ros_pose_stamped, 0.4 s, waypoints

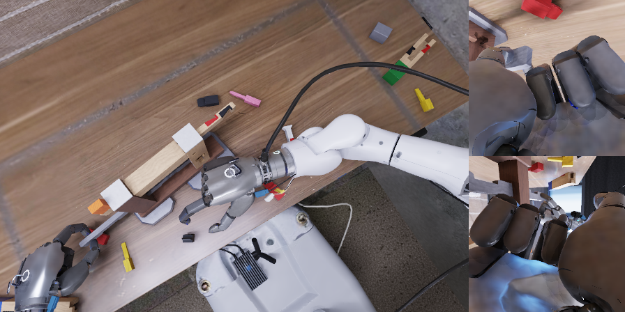R 418 65 134, -30 79 -53, -74 -54 -40, 44, tips -25 -137 238, -22 -186 238, -4 -138 138, 19 -142 130, 32 -145 124. L 523 282 94, 12 -51 -85, 98 21 2, 9, tips -43 156 224, -42 172 225, -18 138 131, 4 142 127, 22 145 123. Camera 386 2 768, 18 -11 -98, -54 -84 0
right_pose: {position: {x: 0.4180, y: 0.0648, z: 0.1342}, orientation: {x: -0.819, y: 0.309, z: 0.319, w: 0.364}}
right_gripper: {position: 0.0438}
right_thumb: {thumb_x: -0.0248, thumb_y: -0.1372, thumb_z: 0.2381}
right_index: {index_x: -0.0220, index_y: -0.1861, index_z: 0.2376}
right_middle: {middle_x: -0.0040, middle_y: -0.1381, middle_z: 0.1384}
right_ring: {ring_x: 0.0186, ring_y: -0.1419, ring_z: 0.1300}
right_little: {little_x: 0.0325, little_y: -0.1451, little_z: 0.1239}
left_pose: {position: {x: 0.5228, y: 0.2821, z: 0.0937}, orientation: {x: 0.607, y: 0.746, z: -0.166, w: 0.217}}
left_gripper: {position: 0.0095}
left_thumb: {thumb_x: -0.0429, thumb_y: 0.1565, thumb_z: 0.2243}
left_index: {index_x: -0.0419, index_y: 0.1719, index_z: 0.2250}
left_middle: {middle_x: -0.0184, middle_y: 0.1383, middle_z: 0.1306}
left_ring: {ring_x: 0.0043, ring_y: 0.1419, ring_z: 0.1270}
left_little: {little_x: 0.0224, little_y: 0.1445, little_z: 0.1233}

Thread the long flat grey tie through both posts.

right_pose: {position: {x: 0.4181, y: 0.0647, z: 0.1343}, orientation: {x: -0.818, y: 0.310, z: 0.319, w: 0.364}}
right_gripper: {position: 0.0463}
right_thumb: {thumb_x: -0.0248, thumb_y: -0.1374, thumb_z: 0.2381}
right_index: {index_x: -0.0218, index_y: -0.1856, index_z: 0.2375}
left_pose: {position: {x: 0.5252, y: 0.2695, z: 0.0940}, orientation: {x: 0.607, y: 0.746, z: -0.165, w: 0.218}}
left_gripper: {position: 0.0000}
left_thumb: {thumb_x: -0.0430, thumb_y: 0.1563, thumb_z: 0.2244}
left_index: {index_x: -0.0418, index_y: 0.1718, index_z: 0.2250}
left_little: {little_x: 0.0223, little_y: 0.1447, little_z: 0.1231}
